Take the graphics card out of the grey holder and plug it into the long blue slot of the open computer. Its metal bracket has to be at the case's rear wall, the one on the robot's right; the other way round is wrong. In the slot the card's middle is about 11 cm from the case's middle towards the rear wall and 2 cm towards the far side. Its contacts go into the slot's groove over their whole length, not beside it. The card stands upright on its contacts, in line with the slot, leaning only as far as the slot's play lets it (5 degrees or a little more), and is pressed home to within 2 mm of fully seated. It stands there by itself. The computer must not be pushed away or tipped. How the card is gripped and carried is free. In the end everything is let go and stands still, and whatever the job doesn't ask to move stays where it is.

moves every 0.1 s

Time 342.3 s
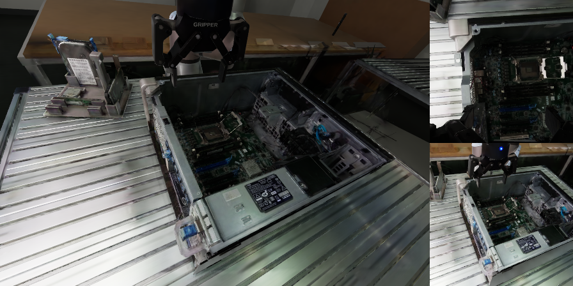C548 R499547324501600510594495535087

R493500505500500500460
R486500511500500500460
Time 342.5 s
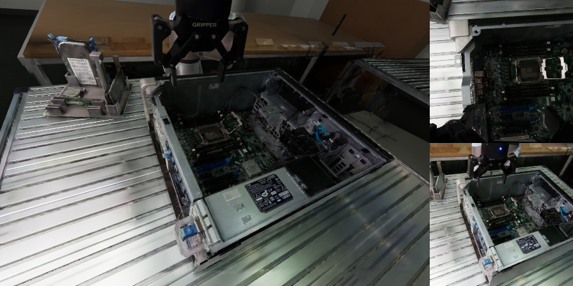C548 R498547325501599510594495535079

R471500522499501500460
R462499529499502500469
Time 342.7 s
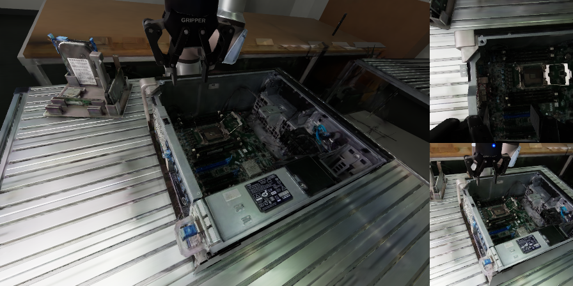C548 R494547328501600510594495535056

R450499537498505501485
R447499539498506501494
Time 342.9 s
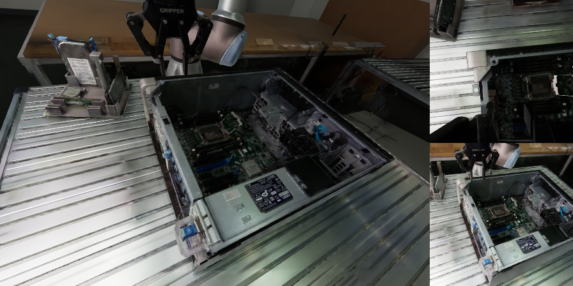C548 R483547336501600508595496531040

R443499542497508501500
R444499542497508501500
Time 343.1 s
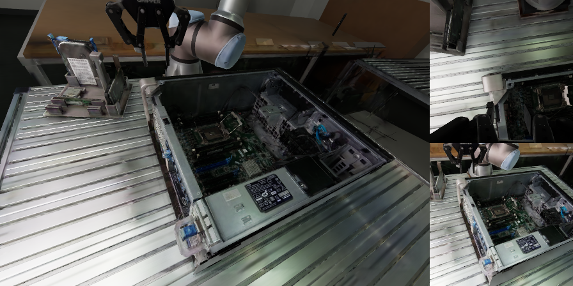C548 R473547344501600507596497527040

R444499542496509501500
R445500542497508501500
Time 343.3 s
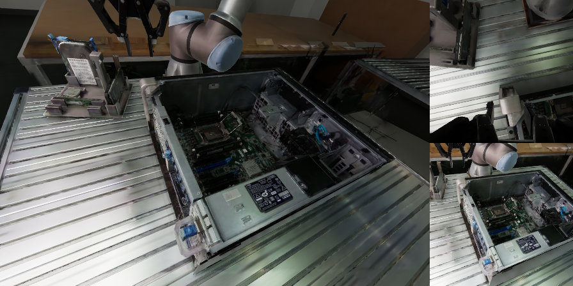C548 R462547352501600504598498521040

R444500542497508501500
R444500542497508501500
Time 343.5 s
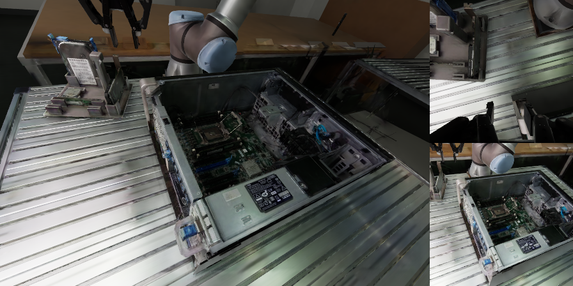C548 R452547360500600503599499516040

R445504542497506500500
R446508541498505500500
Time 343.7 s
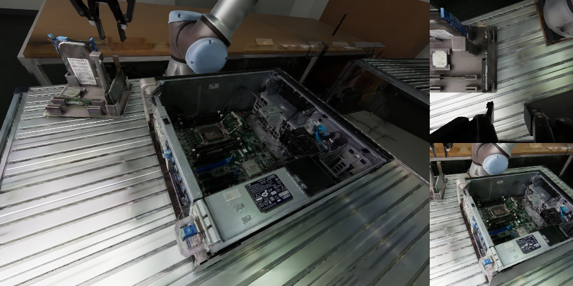C548 R442548367501600501599499512040

R456523534
R465534526
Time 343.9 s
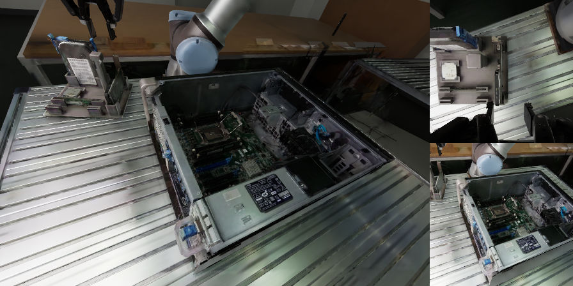C548 R434552374500600500599500510040

R481541514
R489537507
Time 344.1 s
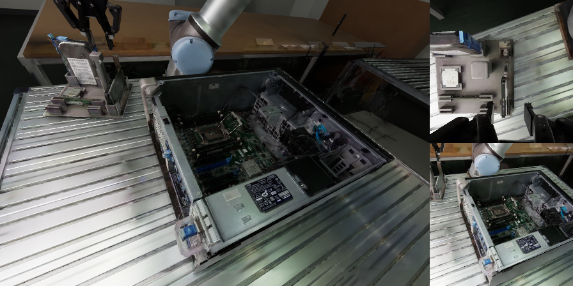C548 R431559376500600500599500510040

R497528502
R498520501
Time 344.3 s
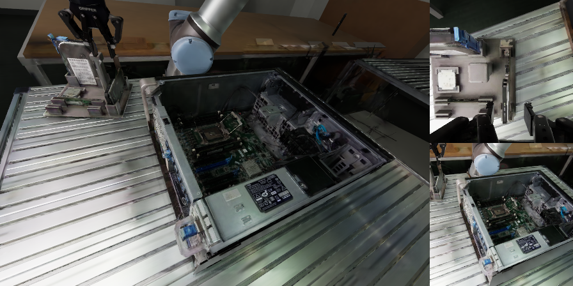C548 R430565376500600500599500510040

R500509500
R500504500
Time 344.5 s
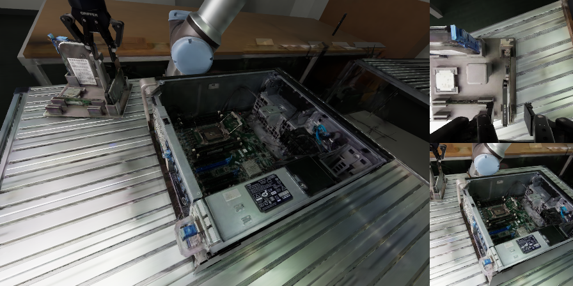C548 R430566376500600500599500510040

hold
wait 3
R500510499
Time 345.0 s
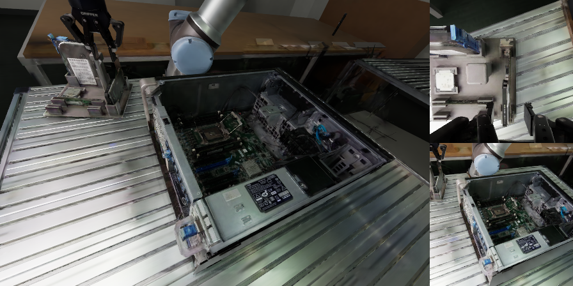C548 R430567376500600500599500510040

R499521499
R500537499
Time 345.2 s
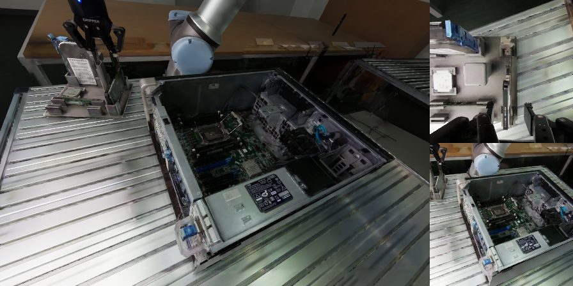C548 R430571376500600500599500510040

R500544499500499500500
R501543499
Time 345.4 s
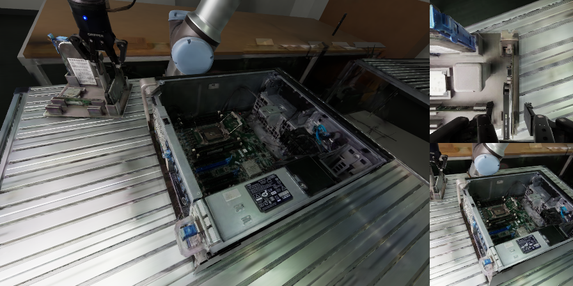C548 R430579376500600500599500511040

R500536499
R500526499
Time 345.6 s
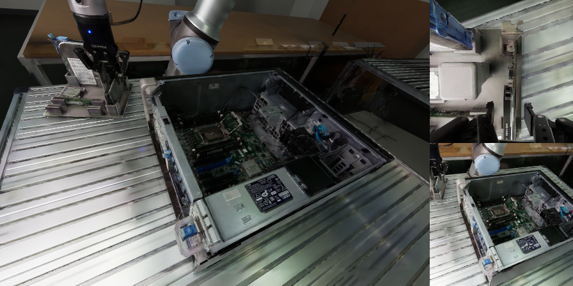C548 R430586376500600500599500511040

R500519499
R500509500
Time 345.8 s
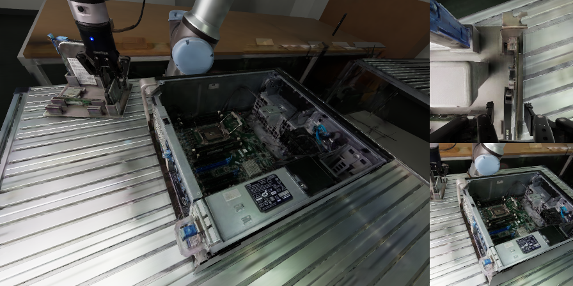C548 R430589376500600500599500511040

R500504500
R500501500500500500460
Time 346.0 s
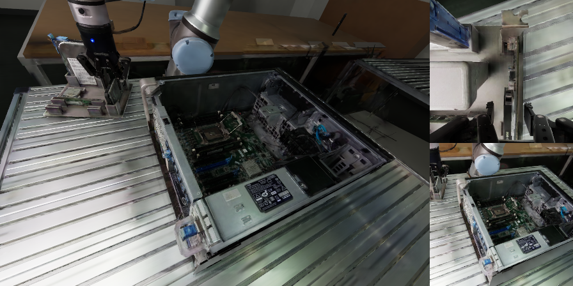C548 R430589376500600500599500511040

R500501500500500500460
R501501500500500500461
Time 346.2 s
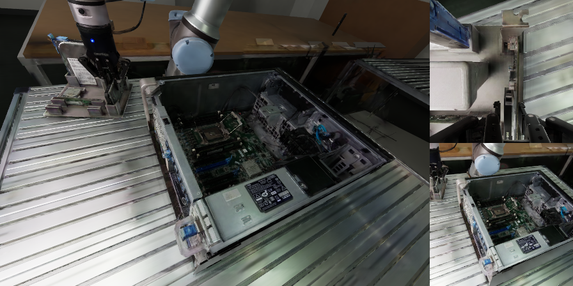C548 R430589376500600500599500511019

R500500500500500500477
R500500500500500500485
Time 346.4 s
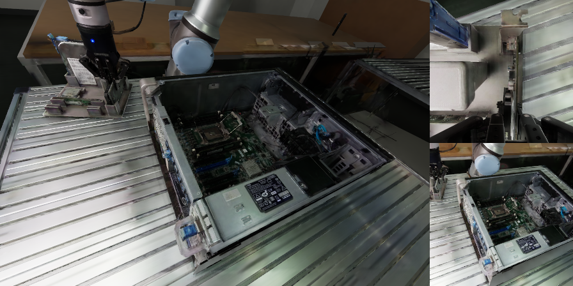C548 R430589376500600500599500511015

R500500500500500500485
R500500500500500500485
R500495500
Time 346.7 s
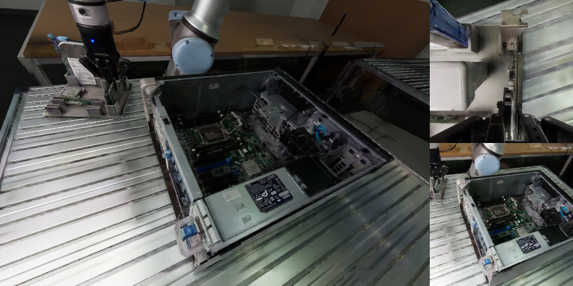C548 R430589376500600500599500511015

R500489500
R500479500
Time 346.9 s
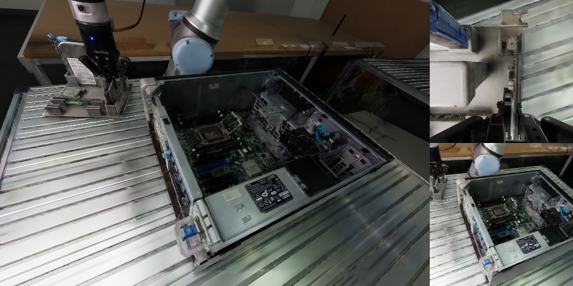C548 R430587376500600500599500511015

R499472500
R499471500
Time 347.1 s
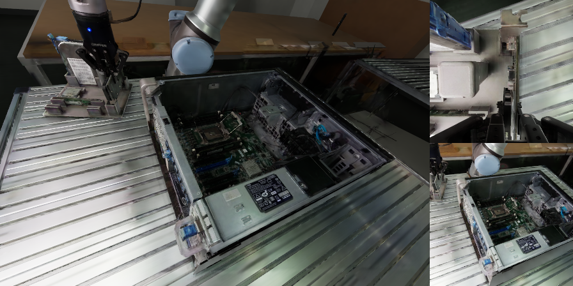C548 R430582376500600500599500511015

R499475500
R499486500
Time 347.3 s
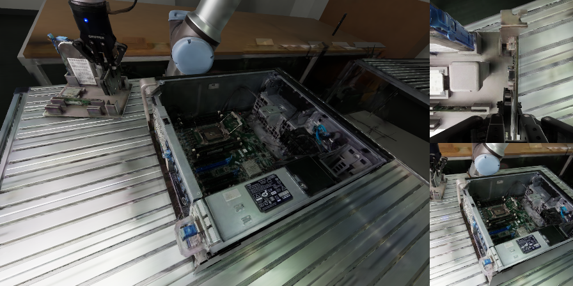C548 R430578376500600500599500511015

R499494500
hold
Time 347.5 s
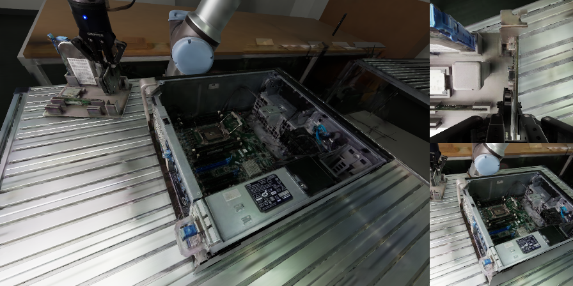C548 R430577376500600500599500511015

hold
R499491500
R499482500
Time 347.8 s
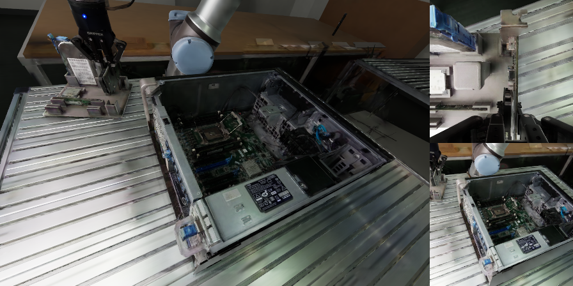C548 R430575376500600500599500511015

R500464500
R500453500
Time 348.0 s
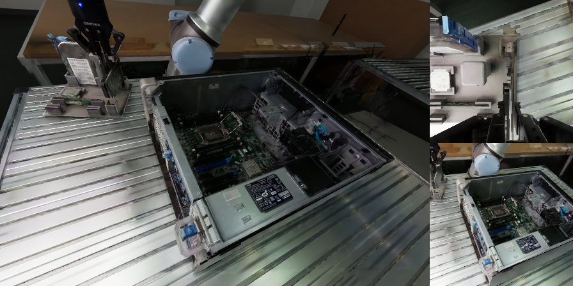C548 R430569376500600500599500511009

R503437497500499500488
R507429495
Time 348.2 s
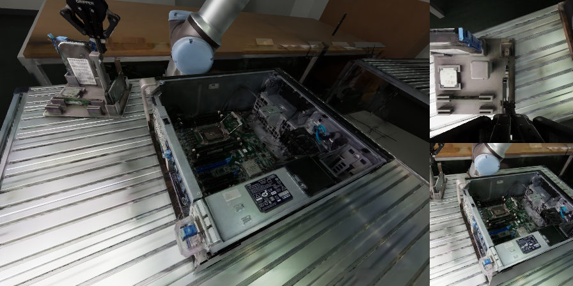C548 R430557376500600500599500512001

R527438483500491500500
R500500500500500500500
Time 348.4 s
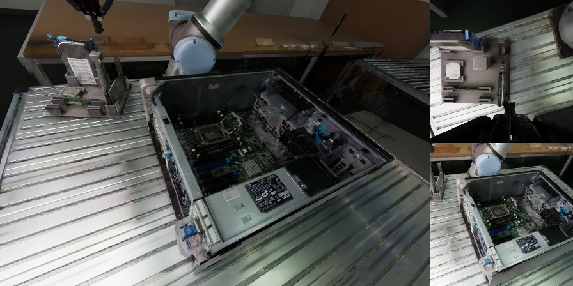C548 R434547373500600500599500516001

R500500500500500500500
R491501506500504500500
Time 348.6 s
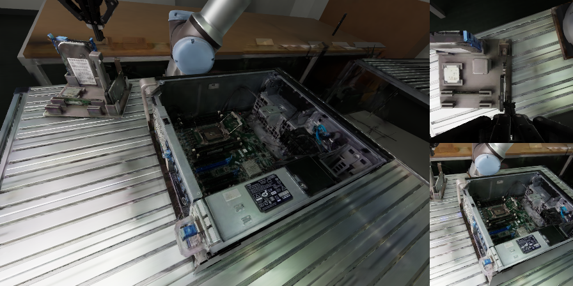C548 R432550374500600500599500513001

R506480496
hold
